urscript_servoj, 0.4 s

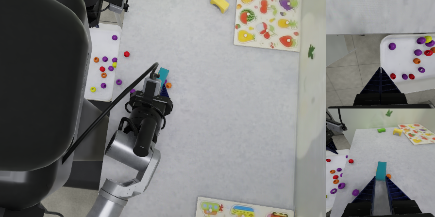R joints -22 -26 65 -107 -36 38 -110, 189 148 46, 9 81 -58, 99 -11 0, 30. L joints 61 34 5 -121 47 49 104, -48 354 -25, 9 -13 -99, 1 -99 13, 2. Camera 230 -78 923, -2 17 -98, 99 12 0
servoj([-0.3900, -0.4489, 1.1275, -1.8607, -0.6249, 0.6557, -1.9193]) # right
rq_move(181) # right
servoj([1.0669, 0.6013, 0.0863, -2.1062, 0.8239, 0.8611, 1.8156]) # left
rq_move(250) # left

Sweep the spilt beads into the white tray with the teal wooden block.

servoj([-0.3711, -0.4367, 1.0785, -1.8348, -0.5931, 0.6493, -1.8877]) # right
rq_move(255) # right
rq_move(255) # left
